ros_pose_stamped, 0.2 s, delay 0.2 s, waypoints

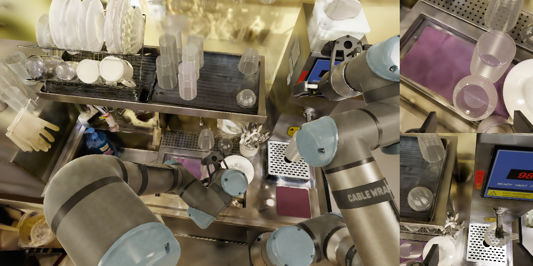R 376 -306 552, 49 0 -87, 0 -100 0, 88. L 269 -34 150, 38 18 -91, 41 -91 -1, 88. Camera -100 5 1090, 53 1 -85, 4 -100 1
right_pose: {position: {x: 0.3760, y: -0.3060, z: 0.5519}, orientation: {x: -0.967, y: -0.002, z: -0.254, w: 0.001}}
right_gripper: {position: 0.0876}
left_pose: {position: {x: 0.2693, y: -0.0341, z: 0.1497}, orientation: {x: -0.955, y: -0.204, z: -0.209, w: 0.049}}
left_gripper: {position: 0.0875}

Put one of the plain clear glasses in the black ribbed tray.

left_pose: {position: {x: 0.2772, y: -0.0318, z: 0.1277}, orientation: {x: -0.957, y: -0.199, z: -0.208, w: 0.046}}
left_gripper: {position: 0.0872}
